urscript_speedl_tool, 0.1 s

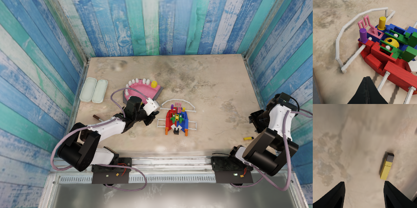R 484 833 345, 4 99 10, 31 8 -95, 44. L -13 839 432, 73 55 41, 49 -1 -87, 0. Camera 924, -2 86 50, 100 2 0

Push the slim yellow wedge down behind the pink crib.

speedl(in_tool([0.015, 0.029, 0.012, -0.09, 0.01, 0.23]), a=5) # right
rq_move(129) # right
speedl(in_tool([0.000, 0.000, 0.000, 0.00, 0.00, 0.00]), a=5) # left
rq_move(255) # left
